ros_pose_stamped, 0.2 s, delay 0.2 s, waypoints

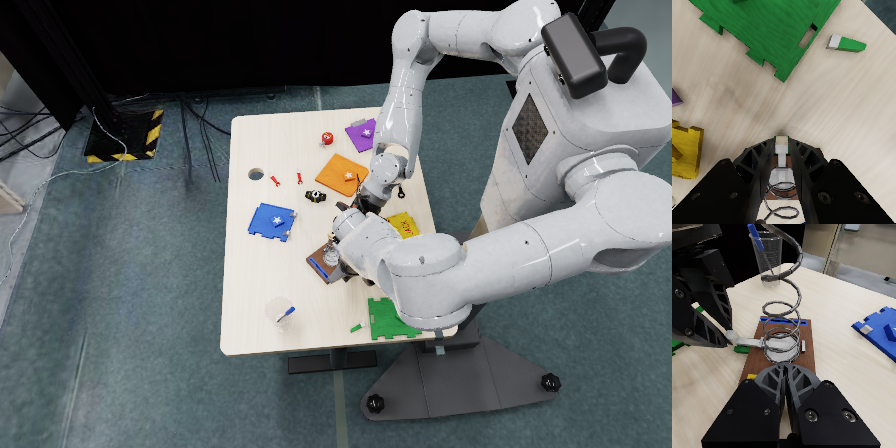R 368 -68 28, 54 45 -71, 64 -77 1, 0. L 355 23 35, 3 -8 -100, 83 56 -2, 15. Camera 428 470 1071, -4 -50 -86, -100 9 0
right_pose: {position: {x: 0.3679, y: -0.0679, z: 0.0278}, orientation: {x: -0.869, y: -0.317, z: -0.359, w: 0.128}}
right_gripper: {position: 0.0000}
left_pose: {position: {x: 0.3546, y: 0.0232, z: 0.0353}, orientation: {x: 0.470, y: 0.882, z: -0.031, w: 0.032}}
left_gripper: {position: 0.0145}

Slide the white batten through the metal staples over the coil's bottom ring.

right_pose: {position: {x: 0.3679, y: -0.0679, z: 0.0278}, orientation: {x: -0.869, y: -0.317, z: -0.357, w: 0.128}}
left_pose: {position: {x: 0.3594, y: 0.0163, z: 0.0355}, orientation: {x: 0.458, y: 0.888, z: -0.026, w: 0.031}}
left_gripper: {position: 0.0000}
